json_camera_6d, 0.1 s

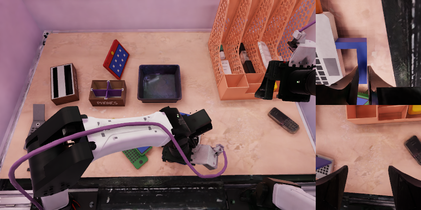R 333 -35 582, -11 -14 98, 99 6 12, 68. L 50 179 665, 21 59 78, -27 80 -54, 14. Camera 701, 0 -48 -88
{"right": {"position": [0.333, -0.035, 0.582], "rotation": [0.074, -0.988, -0.135, 0.991, 0.057, 0.121], "gripper": 0.068}, "left": {"position": [0.050, 0.179, 0.665], "rotation": [0.941, 0.092, -0.326, -0.265, 0.800, -0.539], "gripper": 0.014}}

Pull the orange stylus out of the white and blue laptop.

{"right": {"position": [0.330, -0.036, 0.581], "rotation": [0.061, -0.987, -0.149, 0.990, 0.041, 0.135], "gripper": 0.065}, "left": {"position": [0.060, 0.115, 0.628], "rotation": [0.851, 0.178, -0.495, -0.431, 0.774, -0.463], "gripper": 0.000}}
